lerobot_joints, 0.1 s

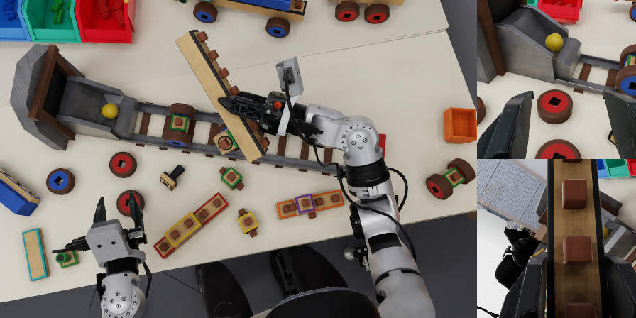R joints -59 -17 -3 19 86 60 -3, 384 36 201, 48 88 -6, 48 -32 -82, 31. L joints 23 49 26 -46 -62 28 18, 265 246 133, 97 4 -24, 4 -100 -1, 43. Camera 138 62 822, 23 -4 -97, -17 -98 0
{"right_j1.pos": -58.6, "right_j2.pos": -16.6, "right_j3.pos": -2.8, "right_j4.pos": 19.1, "right_j5.pos": 85.8, "right_j6.pos": 60.1, "right_j7.pos": -3.2, "right_grip.pos": 38, "left_j1.pos": 23.0, "left_j2.pos": 48.5, "left_j3.pos": 25.6, "left_j4.pos": -46.5, "left_j5.pos": -61.9, "left_j6.pos": 28.4, "left_j7.pos": 17.7, "left_grip.pos": 53}

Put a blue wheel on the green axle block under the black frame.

{"right_j1.pos": -58.6, "right_j2.pos": -16.6, "right_j3.pos": -2.8, "right_j4.pos": 19.1, "right_j5.pos": 85.8, "right_j6.pos": 60.1, "right_j7.pos": -3.2, "right_grip.pos": 0, "left_j1.pos": 17.7, "left_j2.pos": 47.0, "left_j3.pos": 21.8, "left_j4.pos": -43.3, "left_j5.pos": -65.5, "left_j6.pos": 33.2, "left_j7.pos": 30.7, "left_grip.pos": 54}
